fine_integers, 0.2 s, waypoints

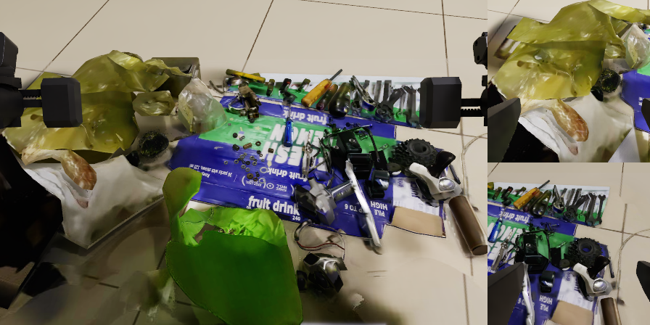R 349 -307 292, 77 1 -63, 1 -100 1, 80. L 355 307 287, 77 1 -64, 2 -100 1, 85. Camera -140 -9 699, 68 2 -73, 1 -100 -2
34899,-30721,29182,28388,227,13435,8008,35459,30687,28687,-28453,-328,-13308,8519

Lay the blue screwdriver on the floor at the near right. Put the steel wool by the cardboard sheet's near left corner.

37345,-28063,26595,28507,-106,13084,6739,38199,28846,25641,-28655,-3003,-12738,8519
